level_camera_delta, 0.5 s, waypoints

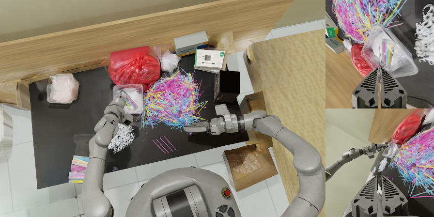R 124 1265 207, -96 29 -6, 22 84 50, 12. L -209 1334 398, 6 74 67, -65 54 -53, 2. Camera 1416, 0 97 23, 100 0 0

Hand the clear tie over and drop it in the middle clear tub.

R500500500500500500502 L502506498499501500498
